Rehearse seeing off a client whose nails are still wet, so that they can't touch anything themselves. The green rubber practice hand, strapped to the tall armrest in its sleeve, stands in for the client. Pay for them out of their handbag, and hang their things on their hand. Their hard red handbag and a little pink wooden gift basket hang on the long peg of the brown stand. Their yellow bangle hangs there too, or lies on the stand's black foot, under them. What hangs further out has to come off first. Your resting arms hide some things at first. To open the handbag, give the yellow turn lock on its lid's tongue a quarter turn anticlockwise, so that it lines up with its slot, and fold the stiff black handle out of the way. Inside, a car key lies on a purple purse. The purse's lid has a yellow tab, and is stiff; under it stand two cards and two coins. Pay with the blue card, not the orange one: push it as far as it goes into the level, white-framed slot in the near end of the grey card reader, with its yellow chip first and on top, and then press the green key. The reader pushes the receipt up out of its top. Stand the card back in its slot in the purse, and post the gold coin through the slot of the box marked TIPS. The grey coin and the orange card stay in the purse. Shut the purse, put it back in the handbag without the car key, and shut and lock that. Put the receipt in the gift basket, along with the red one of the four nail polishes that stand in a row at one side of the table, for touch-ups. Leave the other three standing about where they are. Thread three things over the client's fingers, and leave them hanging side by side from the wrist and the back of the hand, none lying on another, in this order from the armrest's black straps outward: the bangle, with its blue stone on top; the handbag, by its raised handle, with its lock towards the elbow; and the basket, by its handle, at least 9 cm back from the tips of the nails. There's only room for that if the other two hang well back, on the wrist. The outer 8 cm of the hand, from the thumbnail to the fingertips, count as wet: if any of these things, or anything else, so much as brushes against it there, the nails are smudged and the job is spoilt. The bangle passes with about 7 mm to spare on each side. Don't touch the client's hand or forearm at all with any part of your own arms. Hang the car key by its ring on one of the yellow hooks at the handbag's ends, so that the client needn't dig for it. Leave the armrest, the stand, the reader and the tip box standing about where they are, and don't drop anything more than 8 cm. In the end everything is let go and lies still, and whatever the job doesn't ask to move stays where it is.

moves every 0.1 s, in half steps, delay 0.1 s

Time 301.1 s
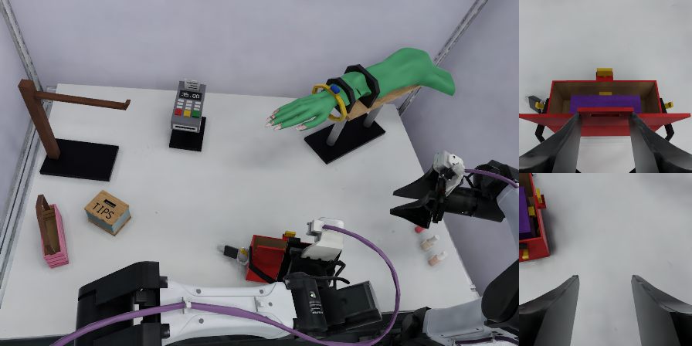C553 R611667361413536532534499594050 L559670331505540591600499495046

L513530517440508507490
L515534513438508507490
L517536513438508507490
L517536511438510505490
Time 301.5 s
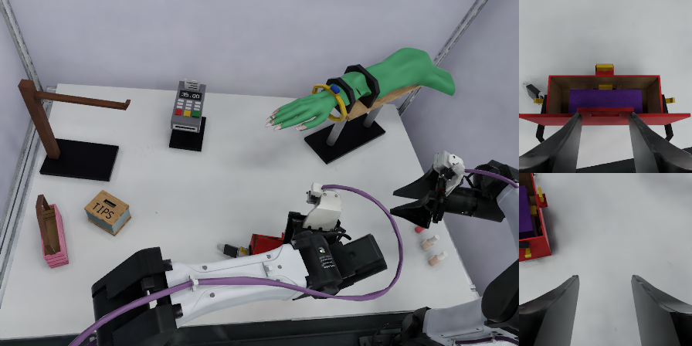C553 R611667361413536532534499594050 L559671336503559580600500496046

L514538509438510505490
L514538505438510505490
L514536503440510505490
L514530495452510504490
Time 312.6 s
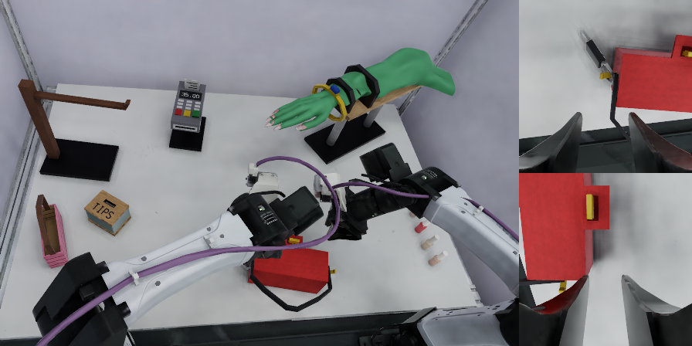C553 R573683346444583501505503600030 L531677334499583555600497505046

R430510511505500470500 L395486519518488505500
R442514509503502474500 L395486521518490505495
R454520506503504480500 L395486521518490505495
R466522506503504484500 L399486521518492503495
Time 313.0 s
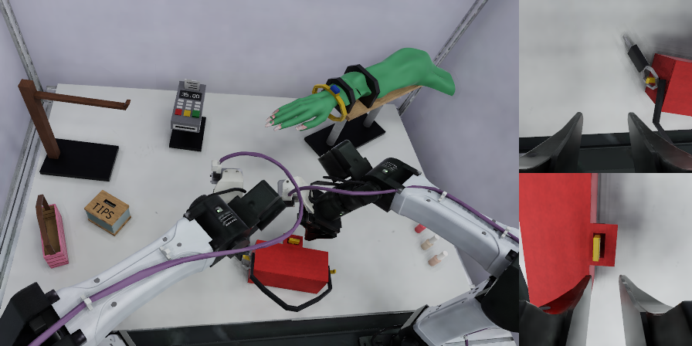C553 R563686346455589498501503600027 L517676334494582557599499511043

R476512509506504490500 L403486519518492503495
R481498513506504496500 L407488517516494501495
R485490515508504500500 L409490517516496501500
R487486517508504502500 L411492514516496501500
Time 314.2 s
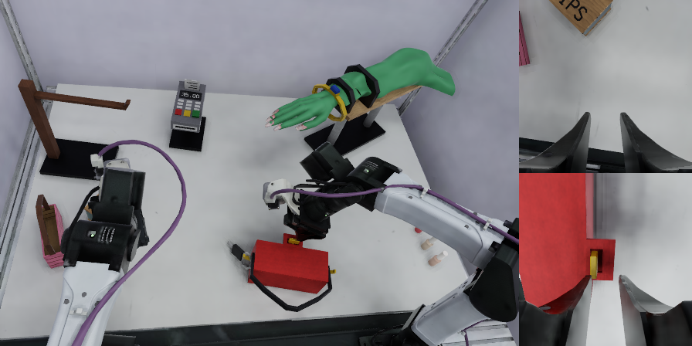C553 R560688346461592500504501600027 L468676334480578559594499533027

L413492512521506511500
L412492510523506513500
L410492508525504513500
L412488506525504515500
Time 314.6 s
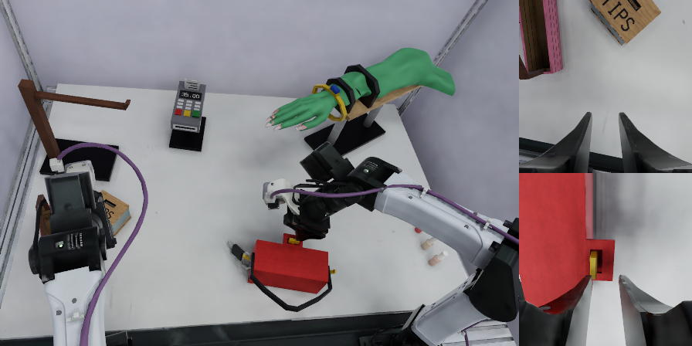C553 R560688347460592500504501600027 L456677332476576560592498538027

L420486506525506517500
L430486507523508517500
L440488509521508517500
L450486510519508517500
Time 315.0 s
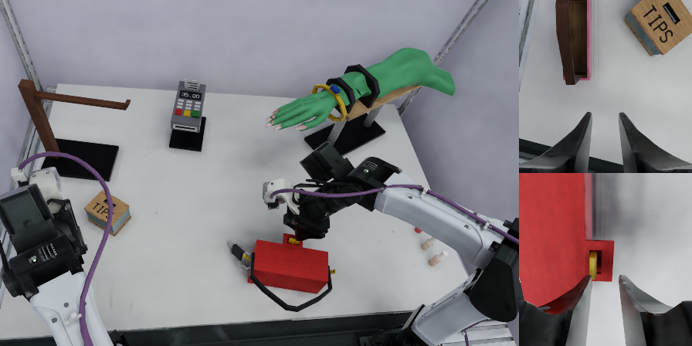C553 R560688347460592501504501600027 L445678329473573563590497542027

L459490516517508517500
L463494520517506515500
L467498522515506515500
L465498520515504513500
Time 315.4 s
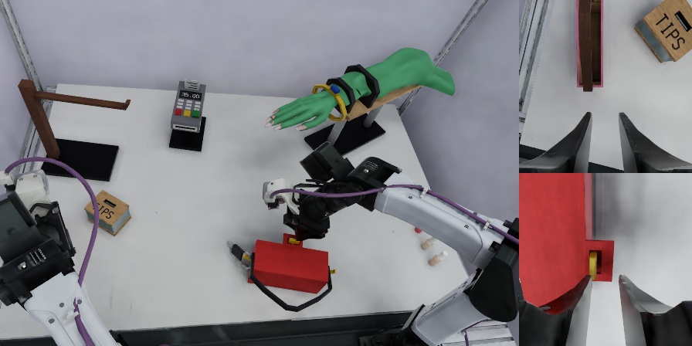C553 R560688347460592501504501600027 L440679329472570566591497542027

L465494518513502515500
L465494518513502515500
L467494518513502515500
L471492515513502513500
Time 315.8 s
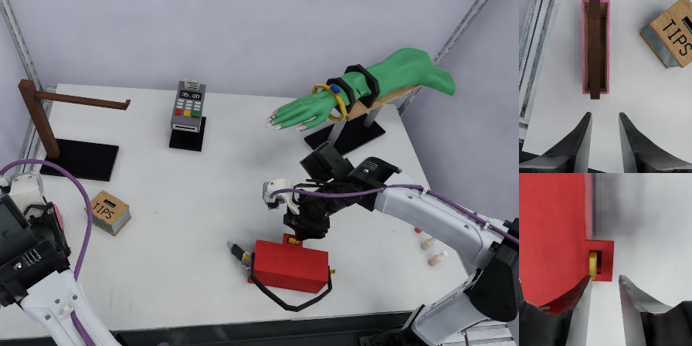C553 R560688347460592501504501600027 L438680330471568567591497542027

L475490513511502513500
L479486513511502513500
L483488513511502513500
L483488513509502514500
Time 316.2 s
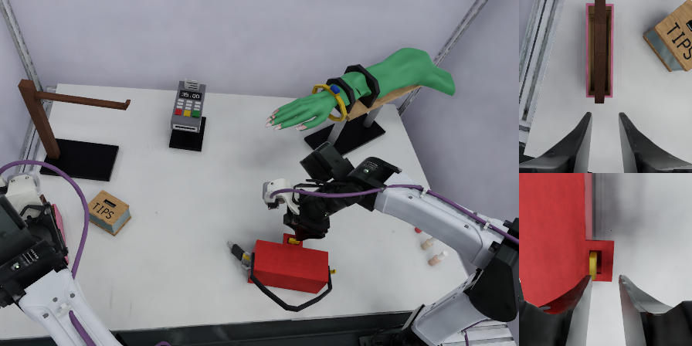C553 R560688347460592501504501600027 L437680330471568568591497542027

L483488511509502512500
L485488511509502512500
L486486509508502510500
L492490506506502508500
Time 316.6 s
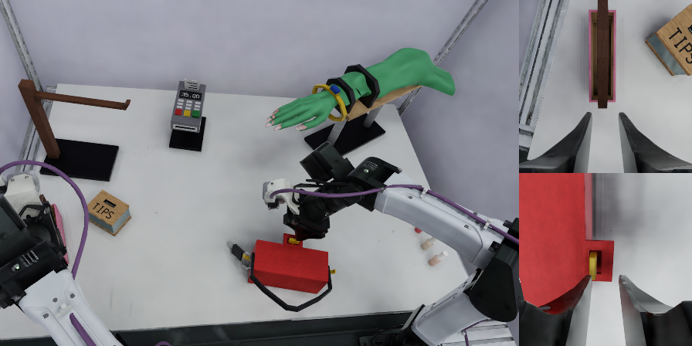C553 R560688347460592501504501600027 L435680331469566569591499541027

L496492504
L498494502
hold
L502502498
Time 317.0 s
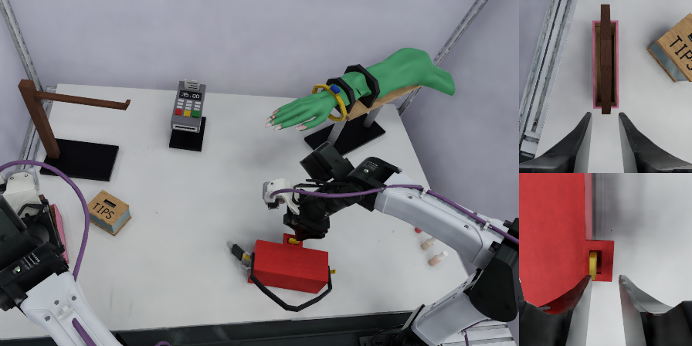C553 R560688347460592501504501600027 L434679332468562571591501541027

L502504498
L502504498
L502504498
L502504498
L502504498
L502504498
hold
R502502494 L502502498
R501502488500504500500 L502502498
R503502482 L502504498
R505502480500508500500
R511502483500508500500
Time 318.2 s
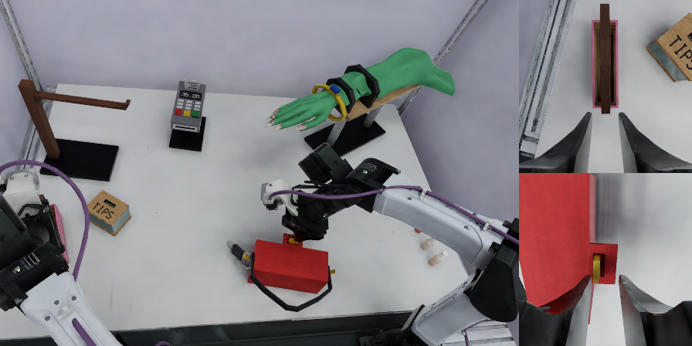C553 R559688345460592500503502600027 L434679332468563571591501540027

R513500489502508500500
R512494495504506500500
R512494497504506500500
R512496497
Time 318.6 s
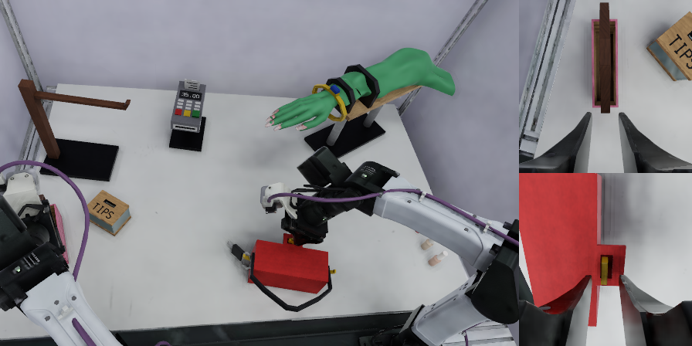C553 R559689344460592499504503600027 L435679332468563571591501540027

R512496499
R512496499
R508498500
R504502502
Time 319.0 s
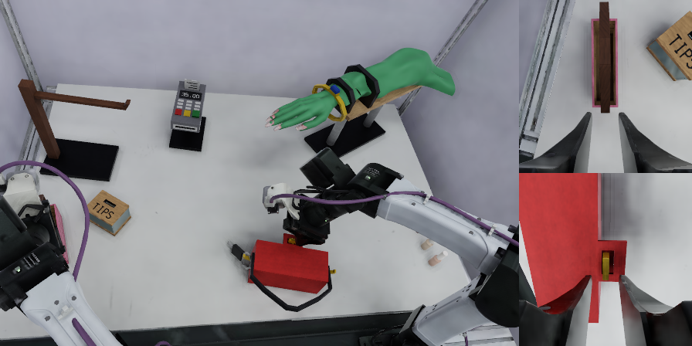C553 R560688344460592502506501600027 L435679332468563571591500540027

R502504502
hold
hold
hold
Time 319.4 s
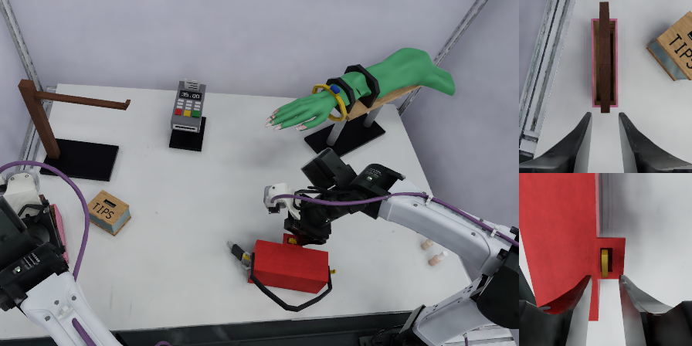C553 R560688344460592502507500600027 L435679332468563571591500540027

R498508500
R494514500
R492518500
R490522500
R490524500
R492522502
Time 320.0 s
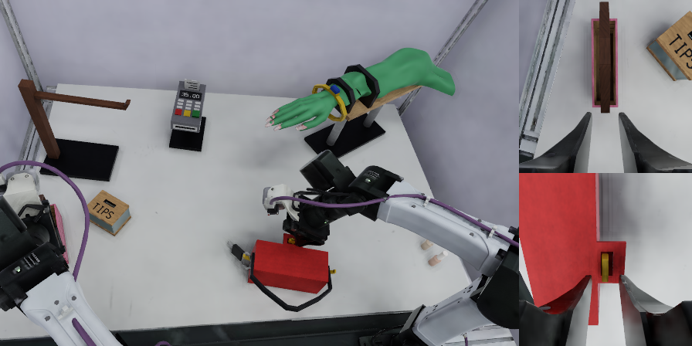C553 R560689344460591503507500600027 L435679332468563571591500540027

R494518502
R494516502
R496514500
R498514500
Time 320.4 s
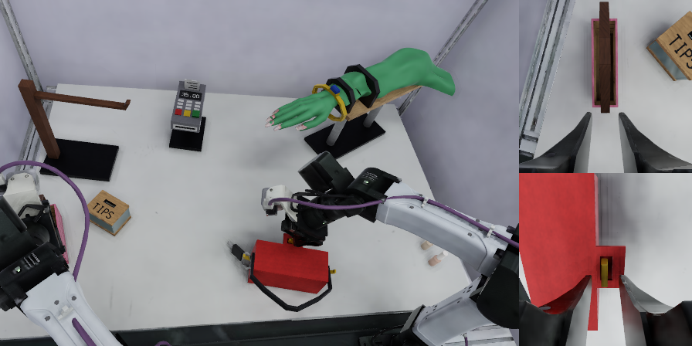C553 R559690344459591503507499600027 L435679332468563571591500540027

R500512500
R500508500
hold
hold
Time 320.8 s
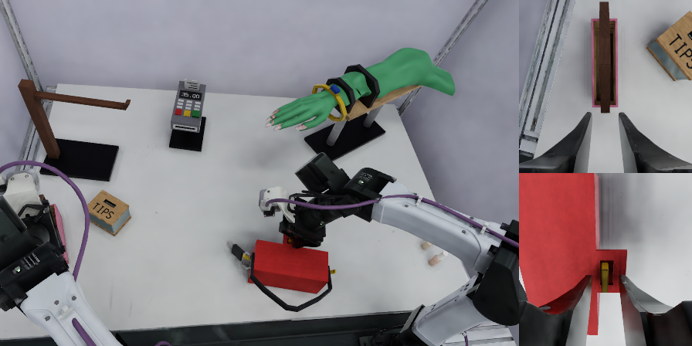C553 R559692344460592502507501600027 L435679332468563571591500540027

hold
R500500500500502500494
R500500500500502500494
R500500500500502500487
R500500500500500500488
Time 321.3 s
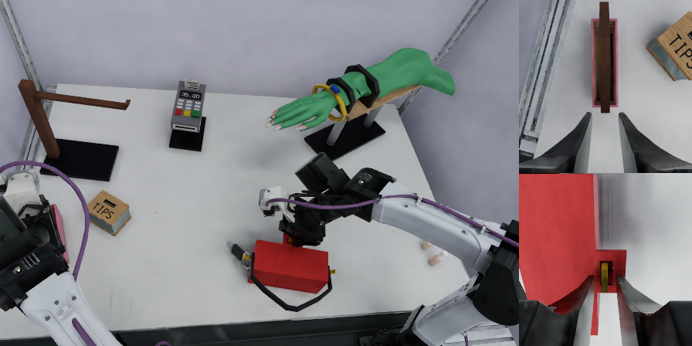C553 R559692344460592502508501600019 L435679332468563571591500540027

R500500498500500500489
R500500500500500500493
R500500500500500500495
R500498500500500500495
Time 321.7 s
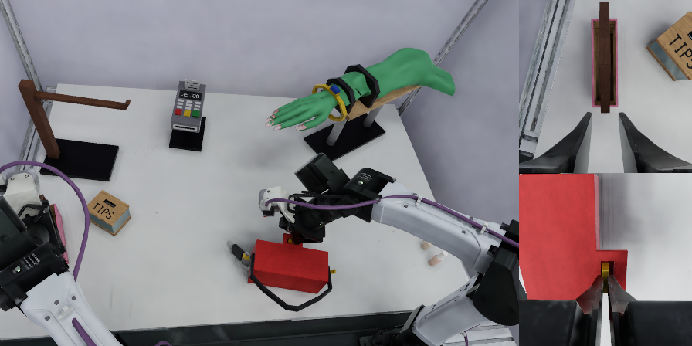C553 R559692344460592502508501600006 L435679332468563571591500540027

R500498500500500500495
R500498500500500500495
R500502502500510500504
R500506502500520500500
R502506502500536500500
R502506502500546502500
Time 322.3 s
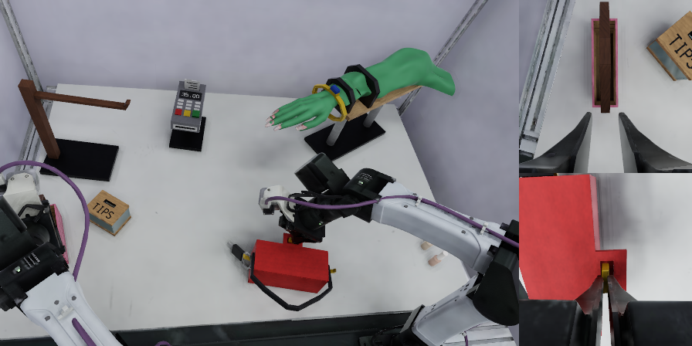C553 R559692344461592505515501599006 L435679332468563571591500541027

R502506504500552502500
R502506504498556502500
R502506504498558500500
R502506504498560500500
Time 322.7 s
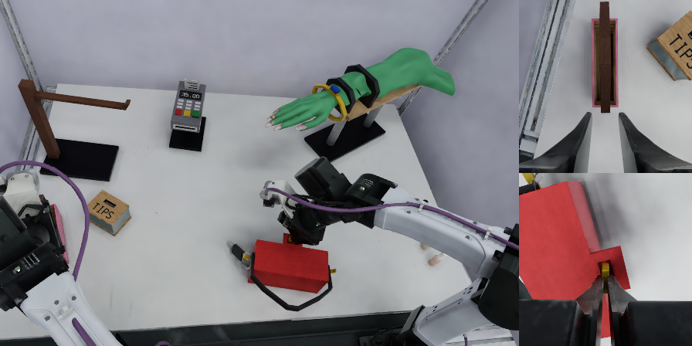C553 R559692344463592514538501593006 L435679332468563571591501541027

R504506504500560500500
R504506504500560500500
R504506504500560502500
R504506502500560502500
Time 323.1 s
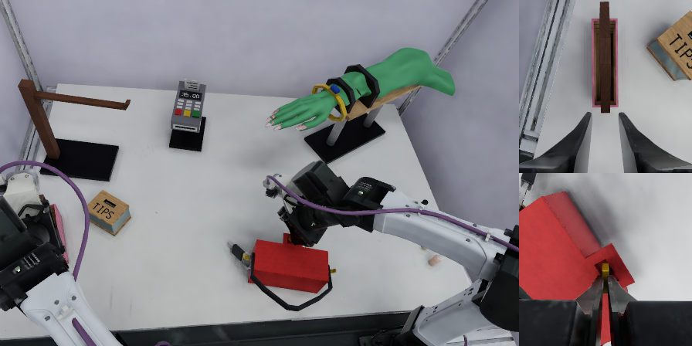C553 R559692345468592524561501579006 L435679332468563571591501541027

R504506502500560502500
R504506504500562502500
R504508504498562500500
R506506504498562500500
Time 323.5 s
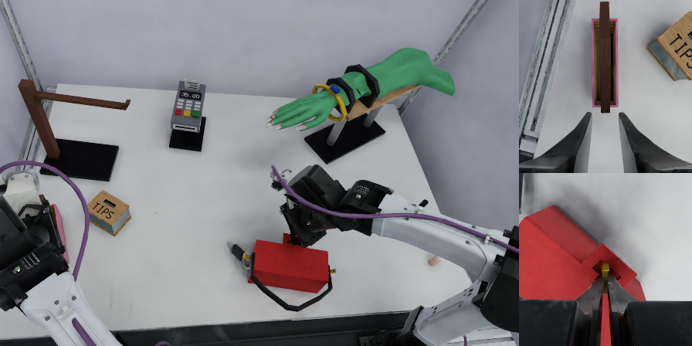C553 R559692345475591532580501560006 L435679332468563571591501541027

R506506502498562500500
R506506502498562498500
R506506502496564498500
R506506502496564498500
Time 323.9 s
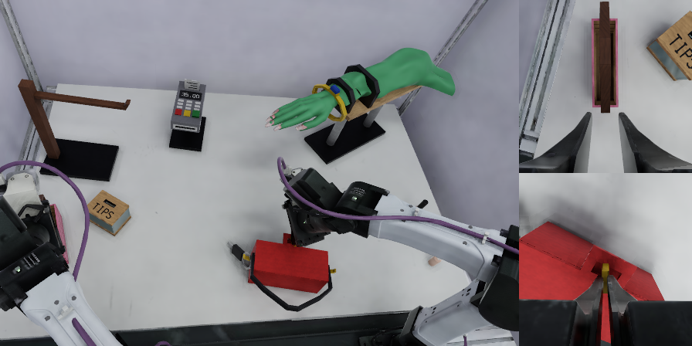C553 R559692345484591538593501536006 L435679332468563571591501541027

R508506502496562498500
R508506500498562498500
R508502500498558498500
R508500500498556498500
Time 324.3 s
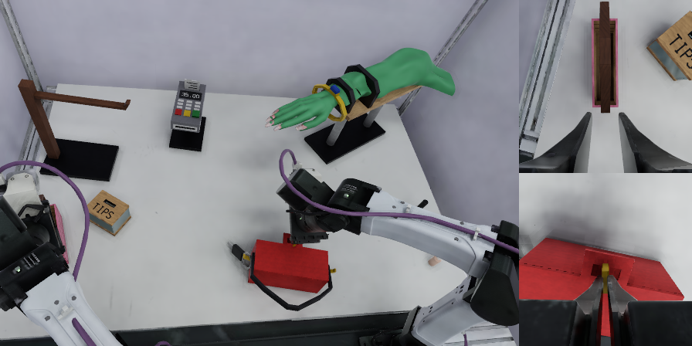C553 R559692345495591540600501509006 L435679332468563571591501541027

R506500500498542498500
R506500500498528498500
R504500498498516498500
R504500498498508496500
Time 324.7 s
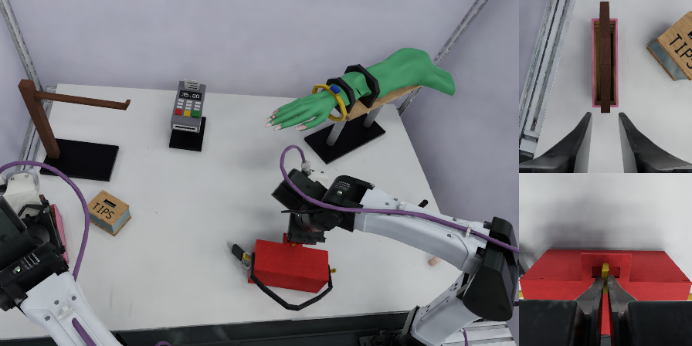C553 R559692346501592540600502494006 L435679332468563571591501541027

R504500498498506496500
R504500498498504496500
R504500498
hold
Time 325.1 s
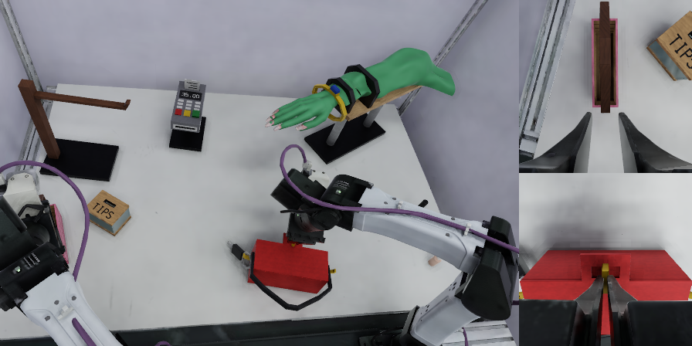C553 R559692345502592540600501492006 L435679332468563571591501541027

hold
hold
hold
hold
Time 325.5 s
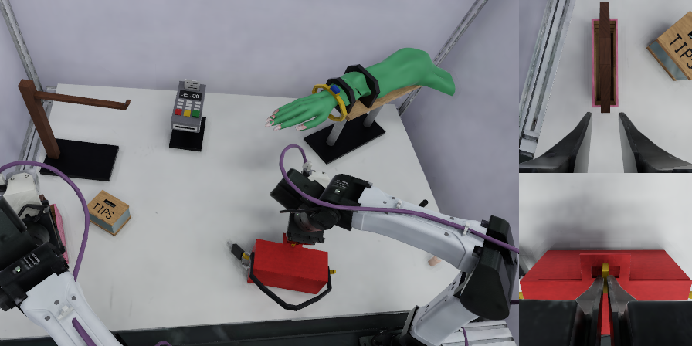C553 R559692345502592539600501491006 L434679332468563571591500541027

hold
L494508510
L493514516
L489518523
L491510518
L491502520
L491500520
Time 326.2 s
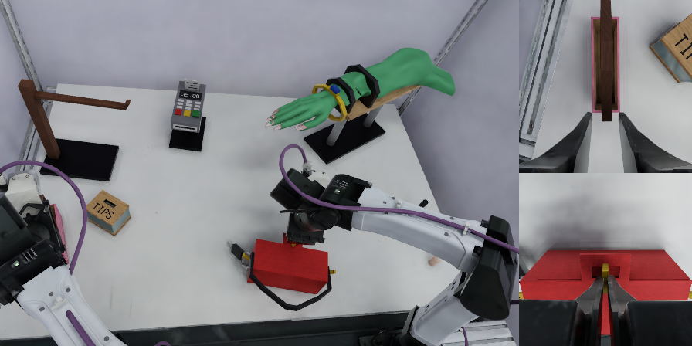C553 R559692345503592539600501491006 L433683333469565569591500541027

L491504520
L493508520
L491506520
L493502518
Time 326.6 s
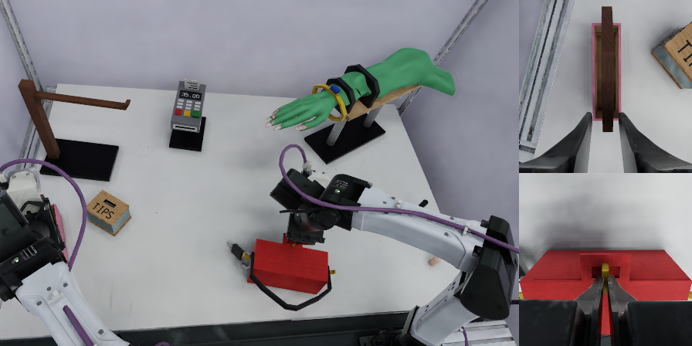C553 R559692345503592539600501491006 L432684335469565570591500541027

L495498514
L496496510
L498494508
L498496506
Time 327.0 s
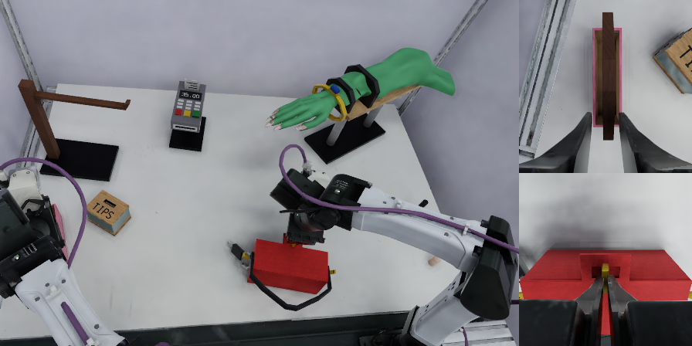C553 R559692345503592539600501491006 L432685337468564570591501541027

L500496504
L500498502
hold
hold
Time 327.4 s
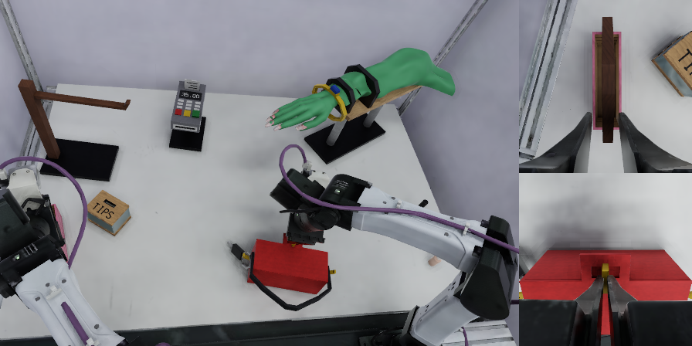C553 R559692345503592539600501491006 L432685337468563571591501541027

hold
R500500502502500500535 L500500500500500500473
R500500502502500500535 L500500500500500500473
R500500502502500500528 L500500500500500500484
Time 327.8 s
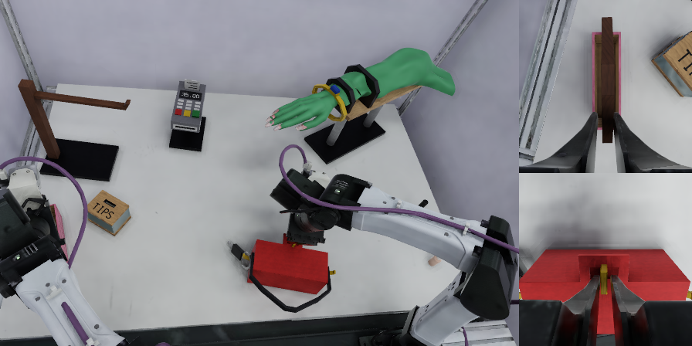C553 R560692345504592539600500491038 L432685337468563571591501541010

R496498504 L500500500500500500491
R496498504 L500500500500500500491
R496498504 L500498500500500500491
R496498504
R496472502 L500472500
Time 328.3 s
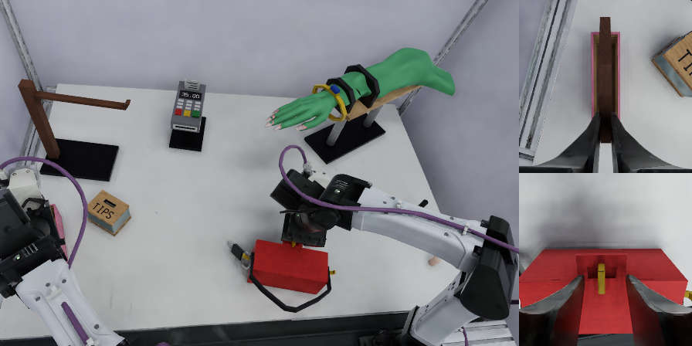C553 R560692345504592539600500491040 L432685337468563571591500541010

R496446502 L500442500
R524428507504498502500 L508416504502508502491
R555422511508496504500 L515394511506514508491
R589436512510496502500 L529402515510524509491
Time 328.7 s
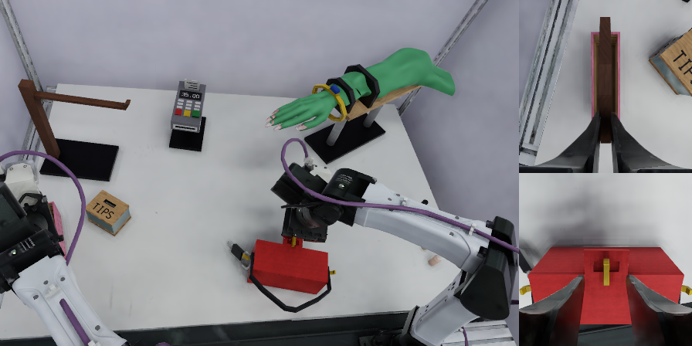C553 R560686346502591541600500493040 L431677338468563571591501541010

R605438513514496501500 L543420514510532509491
R609448513514494499500 L551430514510538509491
R576468508510494498500 L541444512508532508491
R575482510508492498500 L543446514508534508491
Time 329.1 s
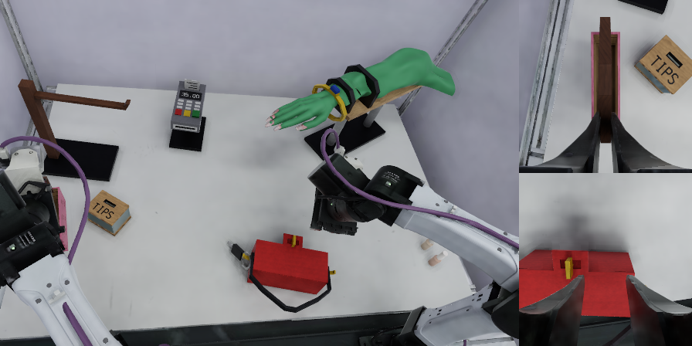C553 R573678348500588547600503494040 L436670339474560576595502531010

R579490514510492498500 L547446514508536508491
R591490520512492499500 L555444515510540509491
R565484519512494503500 L545446514510534507491
R557484523514490505496 L549450512510536507491
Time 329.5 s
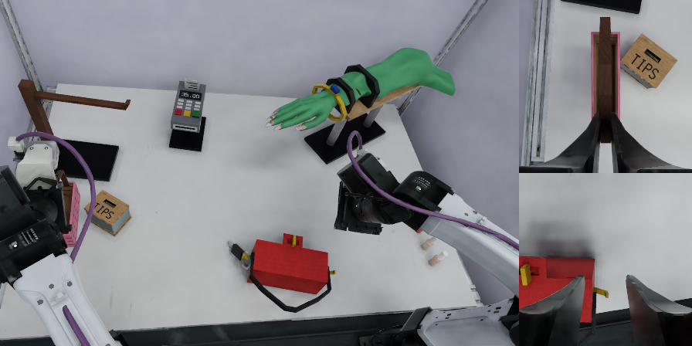C553 R589676350503586550600499495040 L442666340485558580599503517010

R555496525514488505500 L551456514508536506491
R569506527514488505500 L559458515508542506491
R551498524512490507500 L551460512508534506491
R545492526514486509500 L549464510508534504491
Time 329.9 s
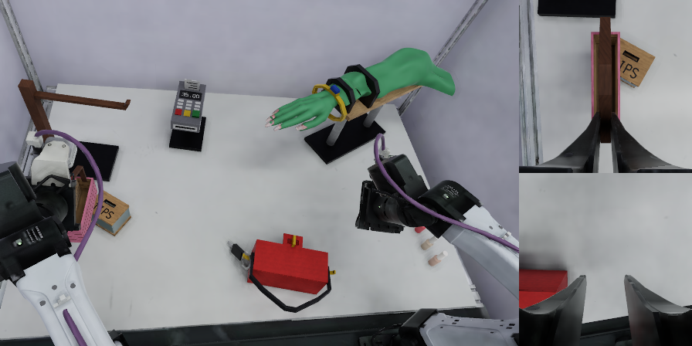C553 R599677352505584553600497496037 L448665341494557582600504505010

R545494528516482509500 L551468510508536504491
R562504529516482509500 L559468511506542504491
R547498524516486509500 L551466512508536504491
R541492526518482509500 L551468512506536502491
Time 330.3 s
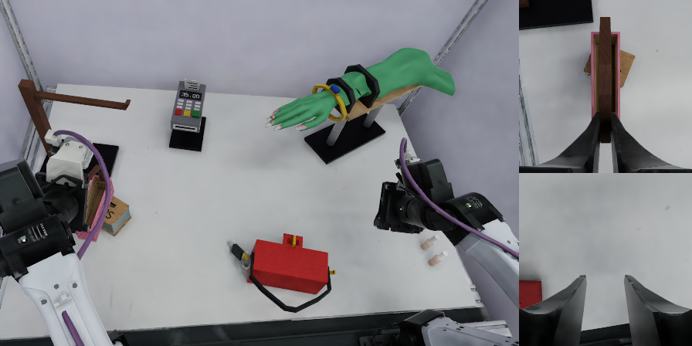C553 R613678354505582557600497496037 L455664342507557582599505489010

R542490530520478509500 L551476512506536500491
R560494531522478509500 L557478513504540500491
R545490528520482507500 L547478510504534500491
R538488530522478507500 L547476510506536500491
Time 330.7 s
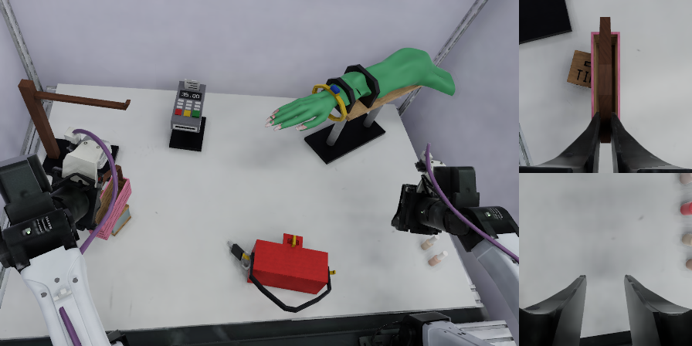C553 R625679356504579561600498497037 L461664344518558580597504475010

R538490534524474507500 L547476510506536502491
R558496535524476507500 L553478513506542500491
R546492532524480507500 L547478510506536500491
R536496534526476505495 L545480510504536500491
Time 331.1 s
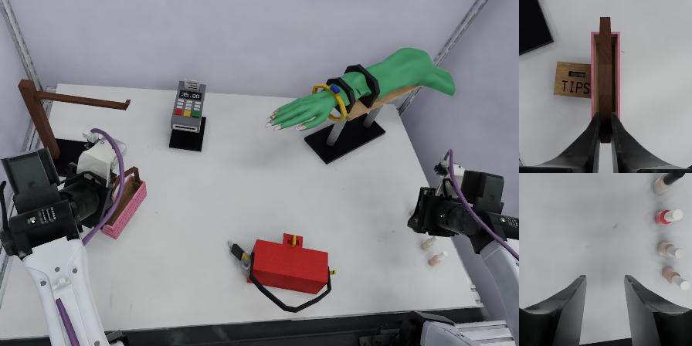C553 R636681357502577564600498499037 L466665345529558576592504462010

R536504538526472505495 L547480510504536500491
R554516537526476505500 L553480513504542500491
R544510534522480505500 L543480510506534498491
R536514534524478505500 L542482508506534498491
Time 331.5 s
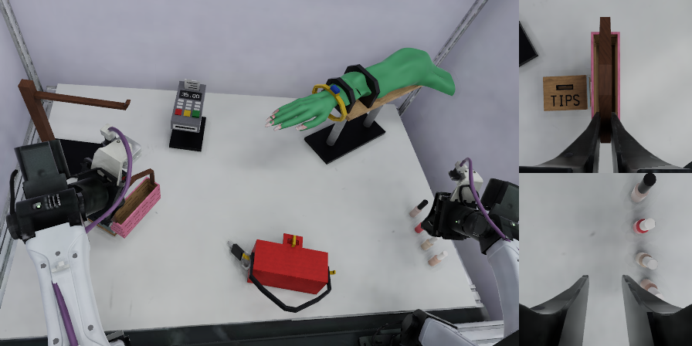C553 R646685358500575567600499502032 L470666346539560570586504449010

R534516534526476503500 L544484508504536498491
R550530530528478503500 L553486511504542498491
R539520526524482503500 L543482510504536498491
R526522539526480501500 L549488510504540498491
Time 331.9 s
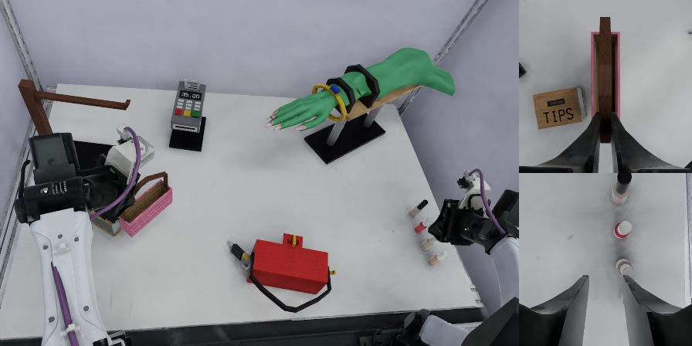C553 R654693359496573569600501505032 L475668348547561563578504438010

R519522551528480501500 L557492511502548498491
R510516548526482501500 L571498517502556496491
R504504536522486501500 L575506516498560494491
R499480528522490499500 L577508512500560494491
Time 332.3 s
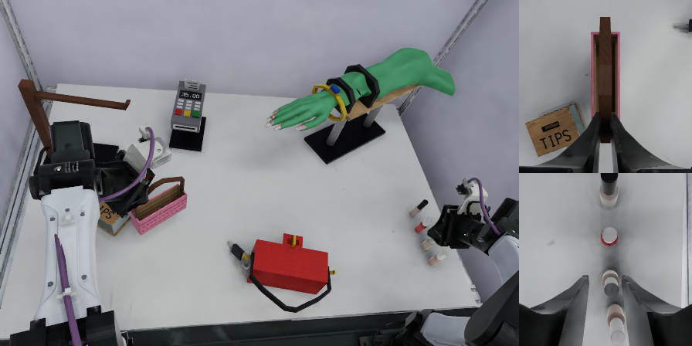C553 R656699362492571570600501510032 L482672351558564550563503423010

R495472524522490501500 L577506512500562494491
R493476518518492503500 L579506512502562494491
R493478516518492503500 L577504510500560492491
R493482514514492503500 L558496503502546490491
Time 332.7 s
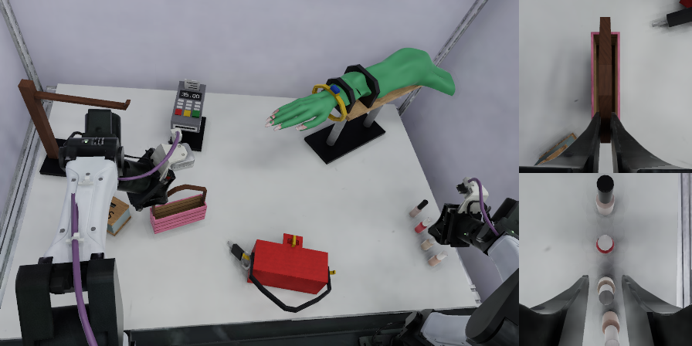C553 R657698364492568573599499511032 L490677354567566533543502410010

R493486510512494503500 L548496498500538490491
R492488506508496502500 L542498494501532488491
R494492502 L540496496499528488491
R496498500 L536500494499522488491
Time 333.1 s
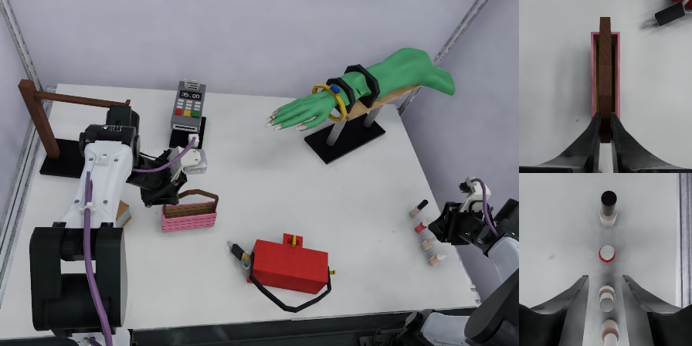C553 R656695366490563577599499514032 L495681356571567519525501403010

L526498493499514488491
R500506498 L520494493501508486491
R500506496 L518496493501506486491
R500506496 L518504491499506486491
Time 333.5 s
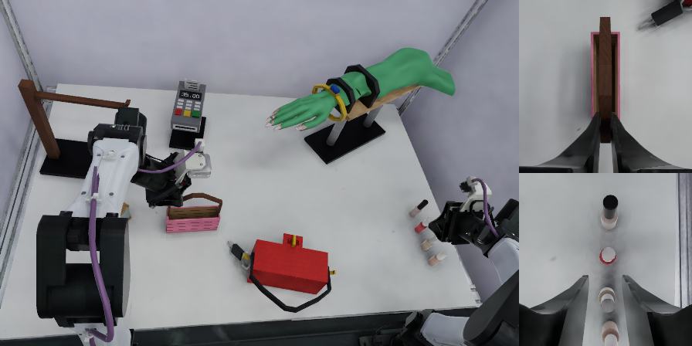C553 R656695366490563577599499514032 L496683356572567517522502402010

R500506498 L517506487497506486491
R502504498 L515508487497506486491
R502504498 L513508487495506488491
R502504498 L511506485494504490491
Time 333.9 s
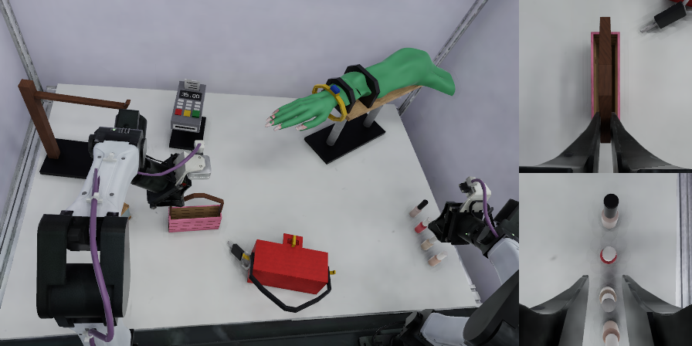C553 R656695366489563577599499514032 L497684357573566518521503402010

L509504486494504492491
L509504486494504492491
R502502498 L509504486494504492491
R502504498 L509504486494504492491
L509504486494504492491
L507504486494502492491
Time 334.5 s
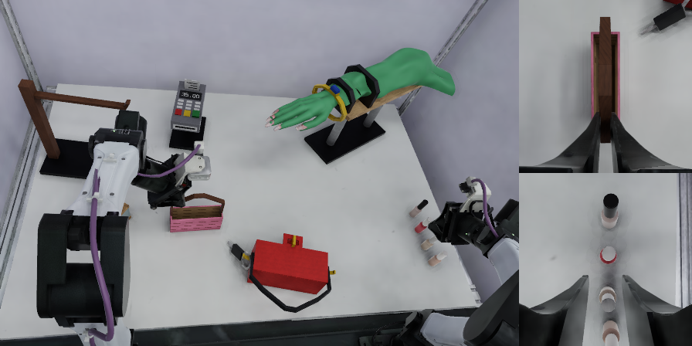C553 R656695366490563577599499514032 L497685357575564517520503402010

L505502486494502494491
L504500490494500498491
L502500492
L502500492
